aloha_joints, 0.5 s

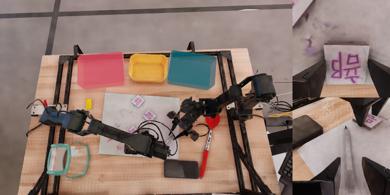R joints -1 103 20 44 -38 -26, -99 -128 41, -60 64 -48, 72 69 1, 23. L joints -18 142 116 -65 1 -105, -157 12 20, -1 -1 -100, -6 -100 1, 49. Camera -220 -9 972, 33 1 -94, -3 -100 -2
[-0.319, 2.478, 2.027, -1.128, 0.012, -1.840, 0.62, -0.011, 1.796, 0.355, 0.773, -0.661, -0.449, 0.29]

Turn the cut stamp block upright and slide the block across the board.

[-0.325, 2.489, 2.050, -1.145, 0.000, -0.826, 0.55, -0.010, 1.795, 0.358, 0.759, -0.661, -0.452, 0.30]
